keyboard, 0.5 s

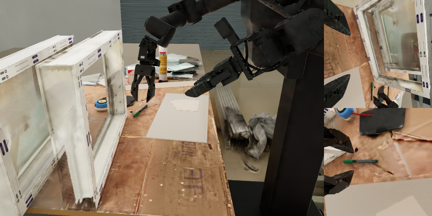R -95 453 1125, -13 94 -32, 93 0 -37, 48. L 70 274 744, -77 57 29, 37 3 93, 95. Camera 504, 0 40 92, 100 0 0

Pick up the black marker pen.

R> a8 f23 s12 x21
